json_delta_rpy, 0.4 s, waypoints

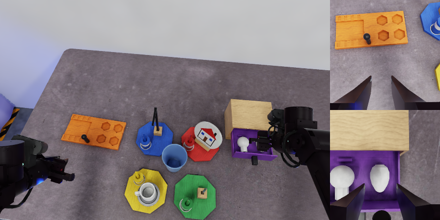R 452 -304 130, 39 -1 -92, 1 -100 1, 42. L 296 314 199, 57 -8 -82, -14 -99 0, 25. Camera 152 -4 782, 51 7 -86, 12 -99 -1

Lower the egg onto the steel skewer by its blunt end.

{"right": {"position": {"x": 0.6, "y": -0.3, "z": -9.5}, "rotation": {"roll": 0.6, "pitch": 3.7, "yaw": 0.7}, "grip": 0.47}}
